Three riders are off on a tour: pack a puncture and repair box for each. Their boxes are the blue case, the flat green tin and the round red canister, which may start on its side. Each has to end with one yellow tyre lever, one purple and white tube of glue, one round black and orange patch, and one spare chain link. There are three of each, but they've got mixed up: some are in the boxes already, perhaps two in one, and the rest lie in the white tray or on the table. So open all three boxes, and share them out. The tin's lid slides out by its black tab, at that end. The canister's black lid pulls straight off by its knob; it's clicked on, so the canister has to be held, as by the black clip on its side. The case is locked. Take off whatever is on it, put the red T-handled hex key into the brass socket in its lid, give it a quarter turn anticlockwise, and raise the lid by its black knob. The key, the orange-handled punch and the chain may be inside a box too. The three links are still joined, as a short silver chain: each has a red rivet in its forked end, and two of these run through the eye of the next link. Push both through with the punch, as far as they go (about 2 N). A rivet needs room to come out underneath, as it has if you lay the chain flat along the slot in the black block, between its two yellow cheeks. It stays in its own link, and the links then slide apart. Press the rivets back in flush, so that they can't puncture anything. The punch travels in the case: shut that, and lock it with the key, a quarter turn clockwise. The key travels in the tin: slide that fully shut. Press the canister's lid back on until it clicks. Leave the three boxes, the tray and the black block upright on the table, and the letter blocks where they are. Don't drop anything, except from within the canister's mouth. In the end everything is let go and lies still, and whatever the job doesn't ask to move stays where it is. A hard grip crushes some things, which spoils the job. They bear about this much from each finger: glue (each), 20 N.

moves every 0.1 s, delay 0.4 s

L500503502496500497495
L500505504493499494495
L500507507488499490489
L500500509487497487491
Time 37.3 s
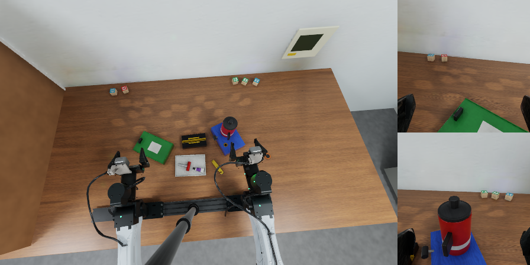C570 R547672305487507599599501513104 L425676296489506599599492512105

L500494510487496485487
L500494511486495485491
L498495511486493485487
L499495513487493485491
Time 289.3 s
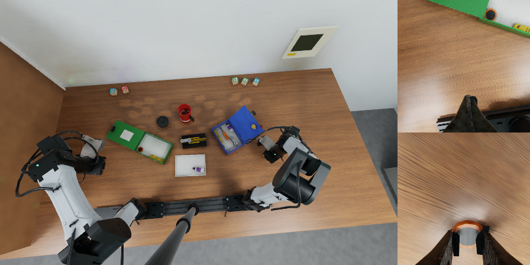C570 R591723298500600500582500557030 L400673280503597522599500487000

R501496503
R503492504
R505477506
R506463506
R506445509503501498500
R507430512505502496500
R499442516507510495500
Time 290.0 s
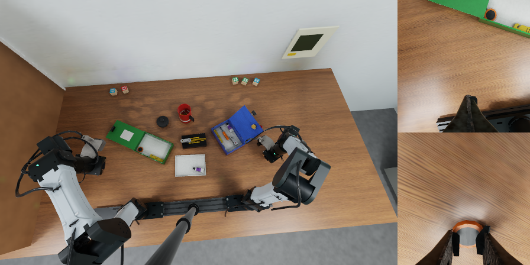C570 R590722298498600497582503557030 L400673280503597522599500487000

R490462516507518494500
R480481511504524497500
R478487509503528498500
R478489508503531498500
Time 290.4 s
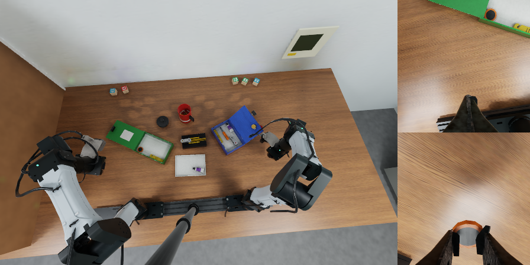C570 R590705299498600496583504556030 L400673280503597522599500487000

R477490506503532498500
R476491504502533498500
R475492502501533499500
R476494501501533499500
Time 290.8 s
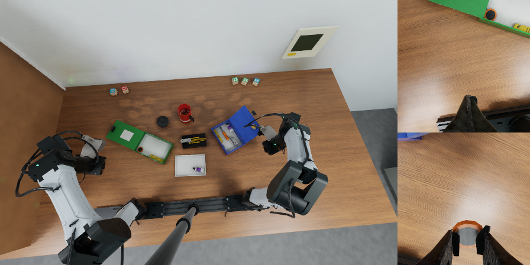C570 R582703303499600498593501537030 L400673280503597522599500487000

R476494501501533499500
R476494501502533499500
R476493502502533499500
R477493502502533499500
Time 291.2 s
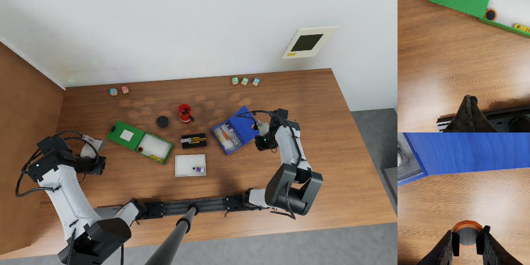C570 R573701306500600498600501510030 L400673280503597522599500487000

R477493502502533499500
R477493503502533499500
R477493505502533499500
R477492506502533499500
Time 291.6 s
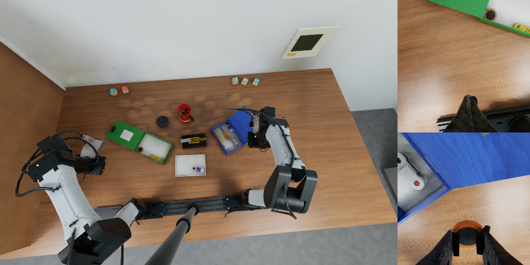C570 R564701308500600498598500482030 L400673280503597522599500487000

R478492508502533499500
R478492511502533499500
R478493511502533499500
R477493511502532499500
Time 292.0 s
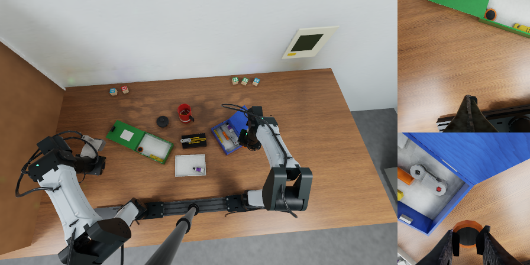C570 R555701308500600498589499455030 L400673280503597522599500487000

R477493510502532500500
R481503510503528500500
R487511509503524500500
R492516507502519499500
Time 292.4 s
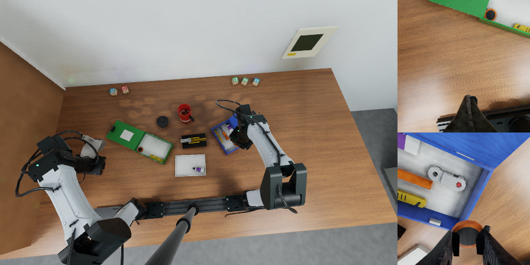C570 R546700310500600498573498432030 L400673280503597522599500487000

R496516501500514499500
R500516497499509499500
R503514498499505499500
R504512497499503499500
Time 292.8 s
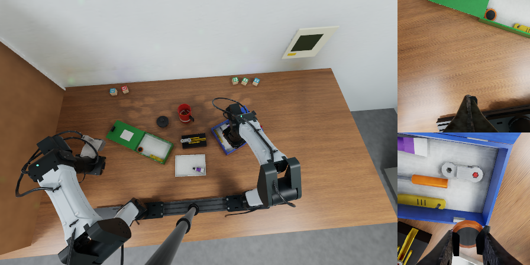C570 R539703313499600500555501417030 L400673280503597522599500487000

R504511497
R504511497
R504511498
R505511497
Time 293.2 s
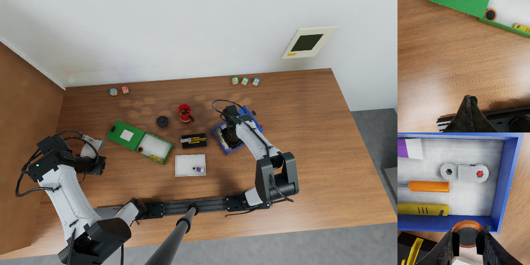C570 R538707313499600499550500413030 L400673280503597522599500487000

R505508497
R505505497
R504503497
R504502498
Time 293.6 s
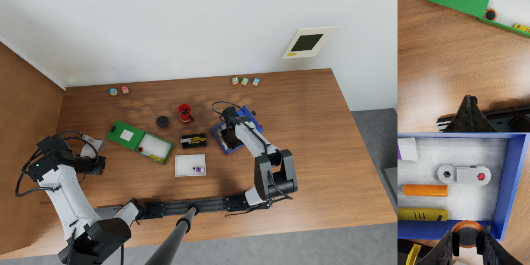C570 R538710313499600499549500413030 L400673280503597522599500487000

R505502498
R504501499
R504500499
R503500500
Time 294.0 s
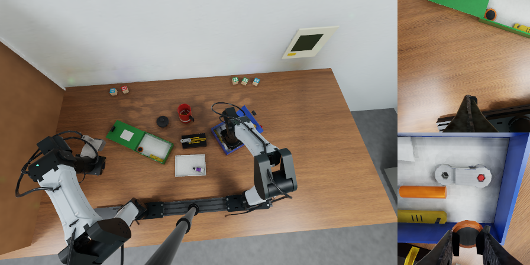C570 R538711313499600499549499413030 L400673280503597522599500487000

R502499501
R502498501
R502498501
R502498501
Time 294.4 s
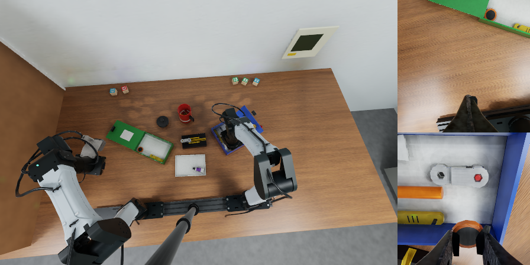C570 R538712312499600498549499413030 L400673280503597522599500487000

R502498501
R502498501
R501498501
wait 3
R498505501
R496511502501500501500
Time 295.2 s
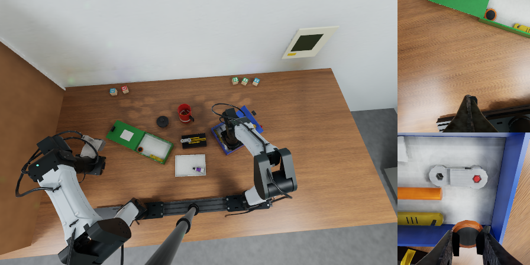C570 R539712312500600498549498413030 L400673280503597522599500487000

R496516500
R497519496
R498517495496500501500
R498518494496500500500
R497518495496500501500
R497518494496500501500
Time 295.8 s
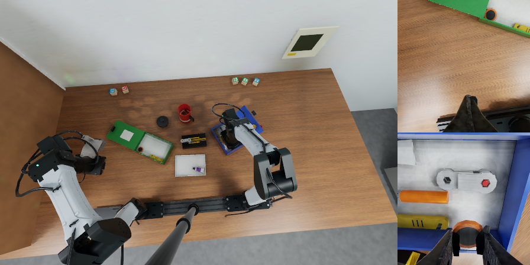C570 R538714314499600503549503413030 L400673280503597522599500487000

R497516494496500501500
R497516495496500501500
R497516496496499501500
R497517496496499501500
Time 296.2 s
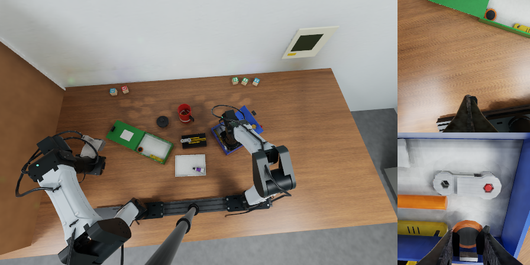C570 R538717314499600502549502413030 L400673280503597522599500487000

R497514496496500501500
R497511495496500501500
R497509495497500501500
R497509495497500501500
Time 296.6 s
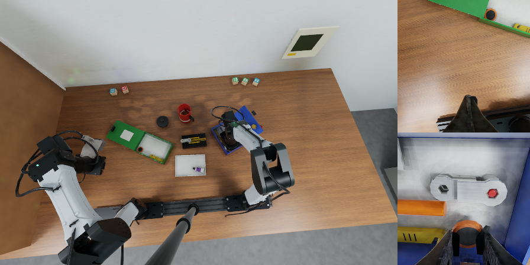C570 R538720314499600502549502413030 L400673280503597522599500487000

R497508495497500501514
R497508495497499501509
R497507496497500501500
R497505497
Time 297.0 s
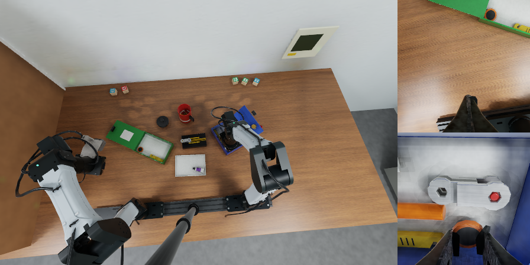C570 R538720314499600502549502413030 L400673280503597522599500487000

R498502498
R498500499
hold
hold
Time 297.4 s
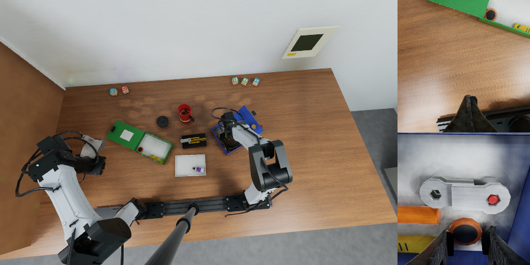C570 R538722313499600499549500413039 L400673280503597522599500487000

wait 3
R500496502 L512503505499505501514
R499493504 L524506510498510502506
R498483506 L534509514498514503500
R498473508 L537512512497514504500
R498467513503499500500 L534511510497512505506
R501457515506497500500 L534511509497512505508
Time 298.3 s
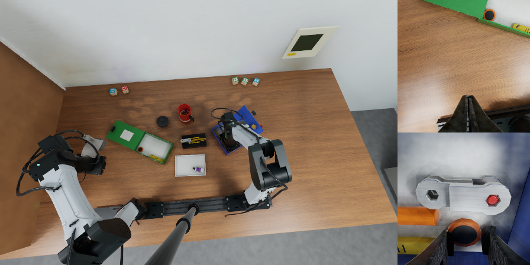C570 R538722313499600499549499413039 L403673282504598522598500481008

R504449514508494501500 L534511509497512505507
R506447514509493501500 L532512509497511505500
R510457512510488501500 L531514510497512505505
R516467508509484501500 L532516511496512505505
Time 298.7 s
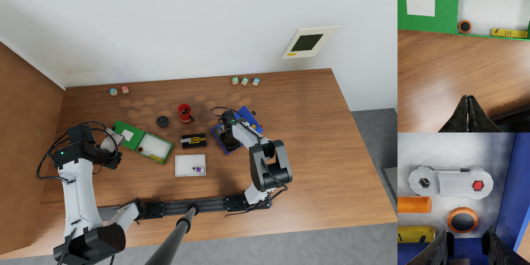C570 R538717311500600492548493413039 L416676288505598519593503462008

R518474502508482500500 L531516510495512505500
R519476500507480500500 L532515510495513505505
R519477496507479499500 L532514512496513505505
R519480494505479499500 L531510515498513504500
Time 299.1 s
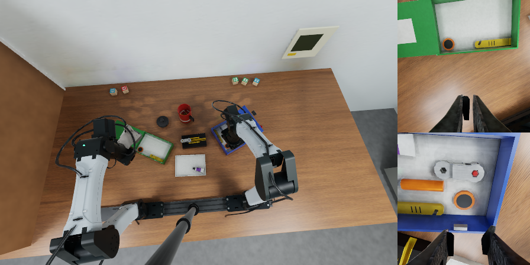C570 R539706312498600496554498416039 L426678292505598518585505448014

R519481492505479499500 L532507518500514504505
R520481492505478499500 L534504521501515504500
R519482492505479499500 L533504520501515503500
R519481492505478499500 L534505520500515503505
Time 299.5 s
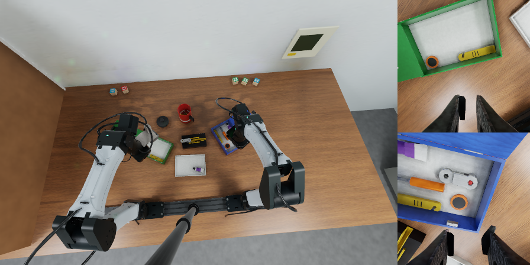C570 R545699311497600502568503427039 L439684296504599509573503432019

R519481491505477498500 L535506520500517503505
R518482491505478498500 L535506520501517503500
R518482491506478498500 L535506519500518503505
R519482491505477498500 L537506519500518503505
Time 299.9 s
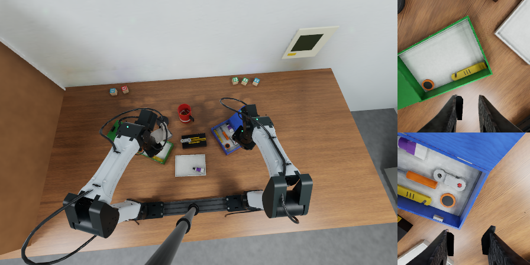C570 R550696310497600504579505438039 L449687300504600507563503422024

R517483491505479498500 L534506517500517503500
R517482492505478498500 L534507516499518503505
R517481493506478498500 L535507517499519502505
R517480494506478498500 L535507516499519502500
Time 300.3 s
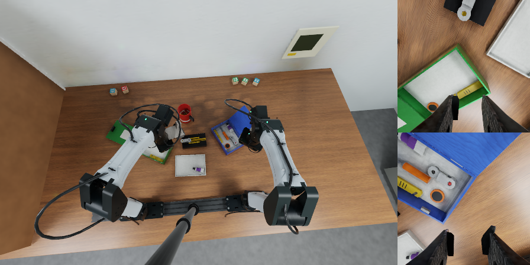C570 R557691306497600507590506456039 L462690307504600504546502411032

R517478495508478497500 L535512515499518501500
R518476497509477497500 L535517516499518501500
R518475498509478497500 L532518515500517501500
R520473498509476496500 L521524509499512501500
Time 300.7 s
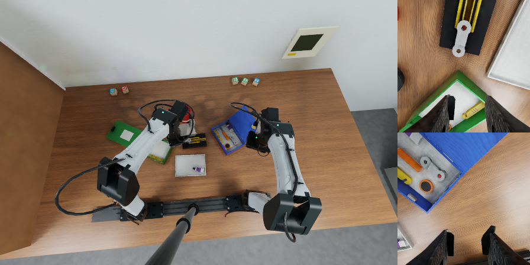C570 R562688303496600508596506472039 L474693313503600502530501405036

R520472498510475496500 L512526505500508501500
R517474499509478496500 L506522503501504500500
R515475499509479496500 L502516497499503501500
R513477499508480496500 L499512493497502502500
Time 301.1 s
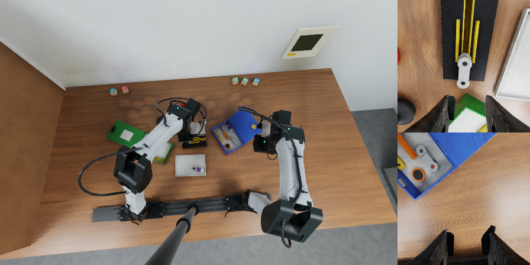C570 R568684300495599510599506490039 L483699317502600499515499401036

R513478499508482496500 L500509494498502502500
R511479501508484496500 L500509494498502502500
R509481501507487496500 L500509494498502502500
R508481501507489496500 L500509495498502502500
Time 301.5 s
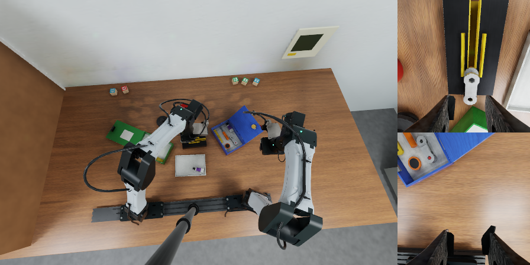C570 R573680298494599513600505507039 L484703319504600502513502401036

R508481500507490497500 L500508496498502502500
R509481500507490497500 L499506498
R508481501507490497500 L499503499
R506483502506492497500
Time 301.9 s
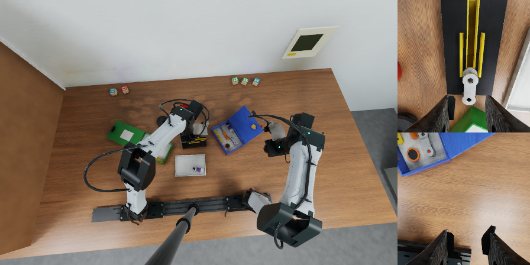C570 R575678297494599515598504519039 L484703319503600501512501401036

R504485503506494497500
R502487503505496497500
R502487502505498498500
R502487502505498498500
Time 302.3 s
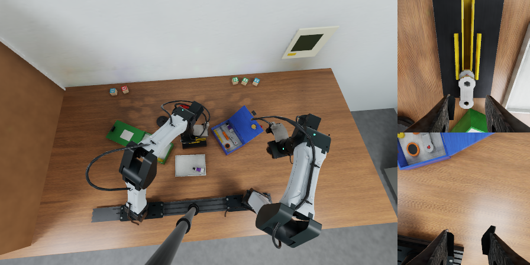C570 R578676296493598516597503526039 L484705318502600500511500401036

R502487502505498498500
R501489502504499498500
R501494501
R501498500
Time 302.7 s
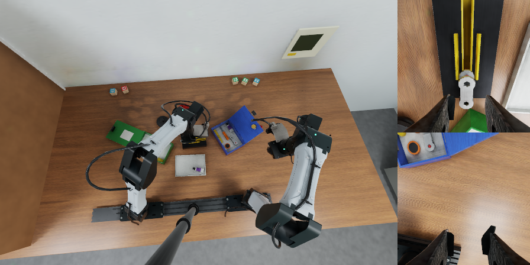C570 R578675296493598517596502528039 L484705318502600500511499401036

hold
hold
hold
L499507500
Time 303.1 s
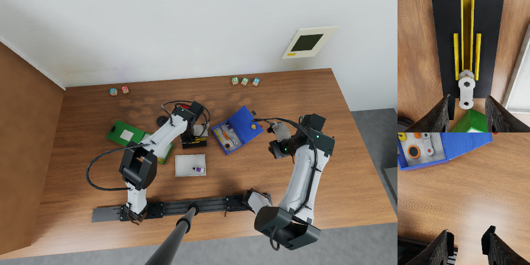C570 R578673297495598521596499529039 L484705318502600500511499401036

L499513499501501500500
L497515498
L497515497
L498513499
L498513499
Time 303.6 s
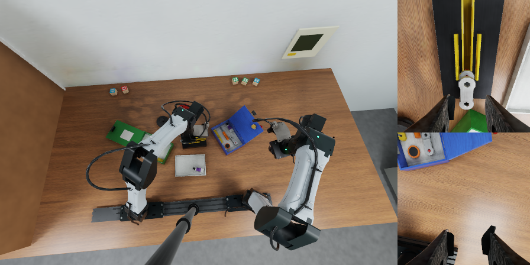C570 R578673297495598521596499529039 L485706318503600501511500401036

L498512498
L498509499
L499509500
L500510502
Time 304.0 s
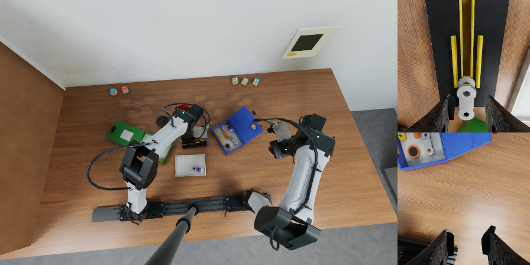C570 R578673297495598521596499529039 L484710318502600500510500401036

L500510501
L499507500
L499504500
L499502500
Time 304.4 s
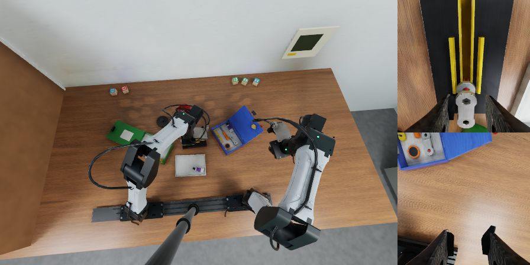C570 R578673297495598521596499529039 L484713318502600500510500401036

L499502500
L499502500500500501494
L499502500500500501494
L499502500500500500489
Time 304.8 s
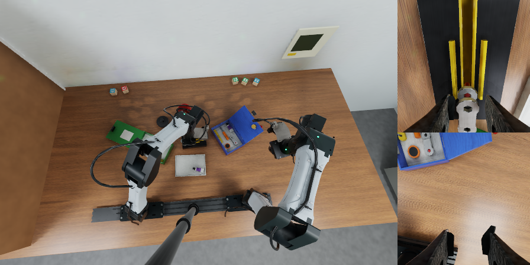C570 R578673297495598521596499529039 L484714318502600500510500401036

L499501500500500500489
L499500499500500500489
L500500500500500500489
L500500500500500500490
L500499500500500500494
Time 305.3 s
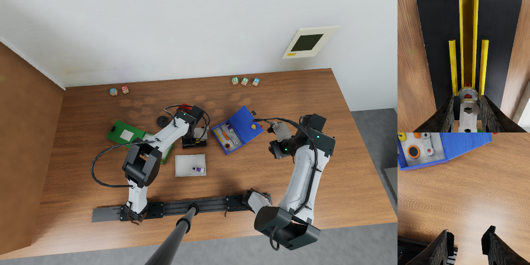C570 R578673297495598521596499529039 L484715318501600500510500401022

L500500500500500500494
L500500500500500500494
L500500500500500500504
hold
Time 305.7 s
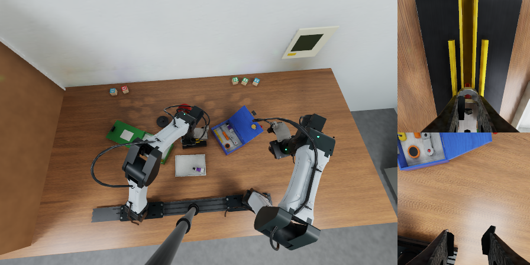C570 R578673297495598521596499529039 L484715318501600500510500401020

hold
L501497501
L502494502
L502487502
L503481504
L504472505
L506466507
L498467505502492497500
L490470504503484496500
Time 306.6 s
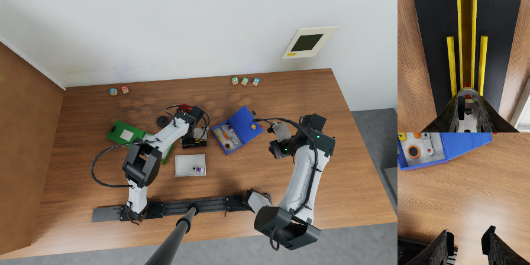C570 R578673297495598521596499529039 L483714318500600499510499401020

L483473503505477495500
L477473501505473495500
L474476498504471496500
L476480497504471496500
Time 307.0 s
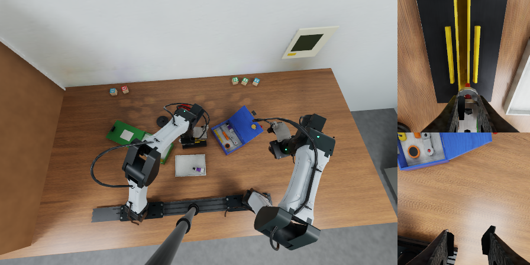C570 R578673297495598521596499529039 L482709317497600496513497401020

L476482496504471496500
L476481496504471496500
L475481497504470496500
L475481497504470496500
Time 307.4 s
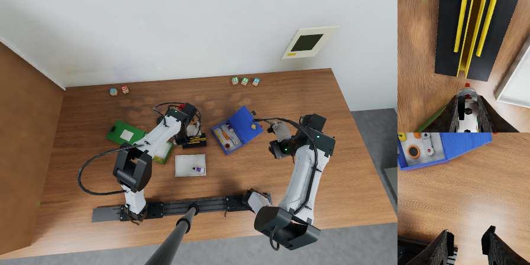C570 R578673297495598521596499529039 L474706314498600497537499407020

L475482496503470497500
L476483496503471497500
L476483495503471497500
L474483493503471497500
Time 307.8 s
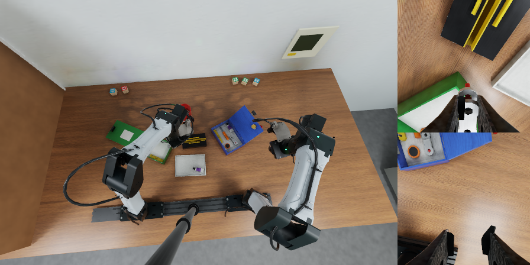C570 R578673297495598521596499529039 L465704311498600498560500420020

L476488493503472497500
L479492495503474497500
L485495497503479497500
L492498500504486497500
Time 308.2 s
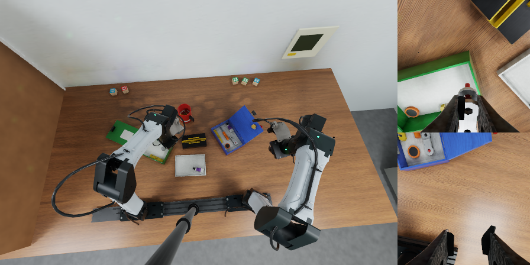C570 R578673297495598521596499529039 L457702309498600498579501439020

L498498502504491497500
L500498502504494497500
L500499503503495497500
L500500502503496497500
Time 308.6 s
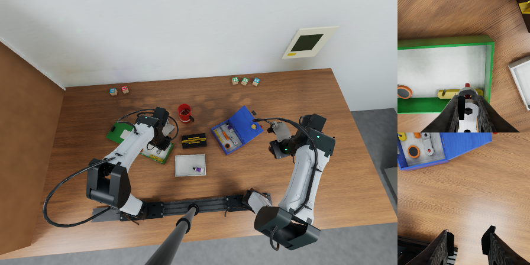C570 R578673297495598521596499529039 L452703306498600498590501456020

L500500502503496497500
L499500501502497497500
L500497502502497497500
L500495502502497498500
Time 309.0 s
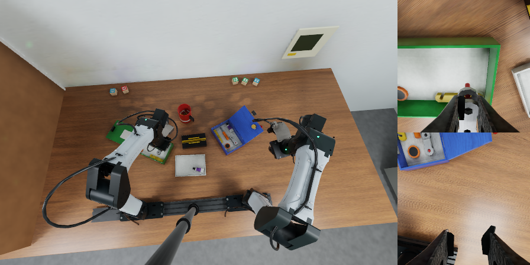C570 R578673297495598521596499529039 L452705307498600500591502458020

L500495503502497498500
L500495502502497498500
L500495502502497498500
L500495502502497498500
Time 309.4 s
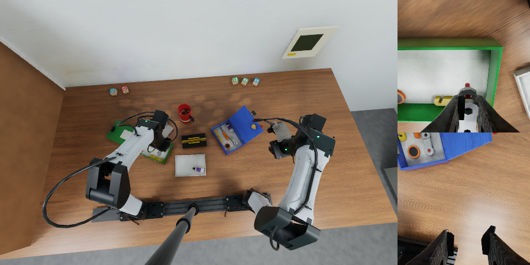C570 R578673297495598521596499529039 L451707306498600500591501458020

L500494502502497498500
L500494502501498498500
L500495502
L501496501
L501497501
L501497501
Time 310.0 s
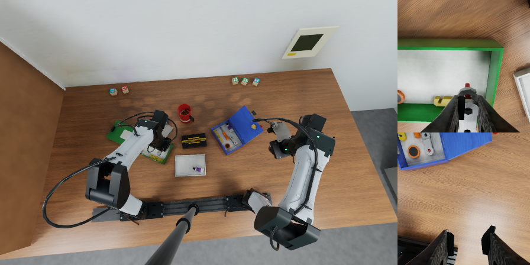C570 R578673297495598521596499529039 L451707307499600500591501460020

L500498501
L500498501
L500499502
L500499502
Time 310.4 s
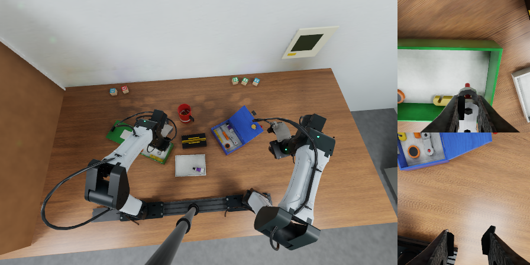C570 R578673297495598521596499529039 L451706307500600501592500460020

L500498502
L500499502
L501499502
L501498502
L500499502
L501508501500501500509
L501517499
L500526497
L498535491496501500500
L497536485493501501500
L496535484492501502500
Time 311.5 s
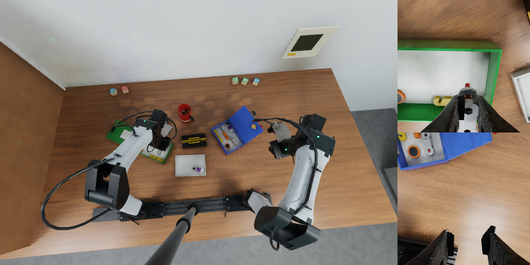C570 R578673297495598521596499529039 L452706309501600504592500461020

L496531485493501502500
L496530486494501502500
L496530485494501502500
L496531484493501502500
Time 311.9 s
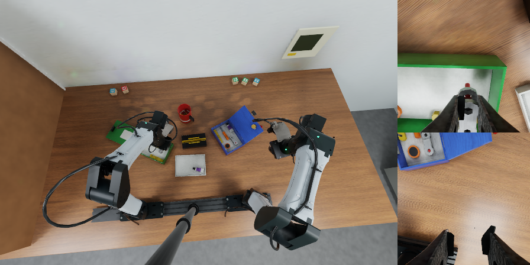C570 R578673297495598521596499529039 L452711309502600506592500461020

L496531484493501502500
L496530484493501502500
L496528483493501502500
L495524483490501503500
